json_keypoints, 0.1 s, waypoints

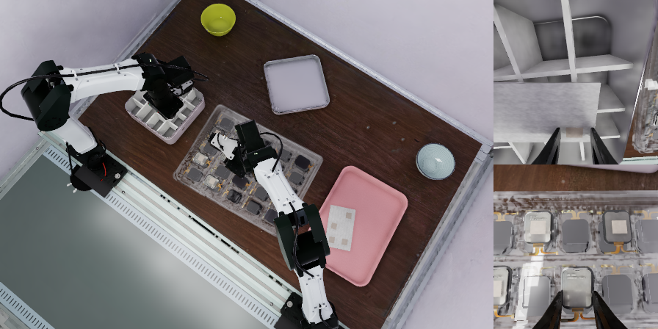R 246 67 23, -4 50 -86, 100 10 1, 33. L 242 298 69, -1 -1 -100, -12 -99 1, 32. Camera -17 -179 1175, 23 16 -96, 58 -81 0
{"right": {"points": [251.4, 6.8, 126.8, 219.8, 64.9, 23.1, 273.0, 70.0, 23.5]}, "left": {"points": [243.1, 299.3, 188.7, 239.4, 272.5, 68.9, 245.4, 324.4, 68.5]}}

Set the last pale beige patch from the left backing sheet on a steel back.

{"right": {"points": [251.6, 5.1, 126.1, 224.1, 63.7, 22.5, 269.7, 68.1, 23.0]}, "left": {"points": [242.5, 300.6, 186.1, 239.4, 274.3, 66.3, 245.6, 325.5, 66.0]}}
